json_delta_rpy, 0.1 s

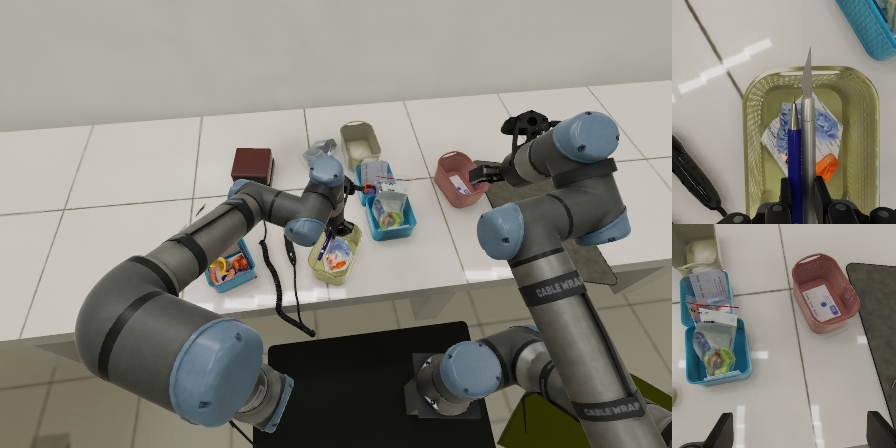R 370 -361 408, 46 0 -89, 0 -100 0, 88. L 382 13 152, 9 -3 -100, -35 -94 0, 19. Camera -159 9 1040, 54 -1 -84, 0 -100 1

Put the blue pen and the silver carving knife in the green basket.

{"left": {"grip": 0.00}}
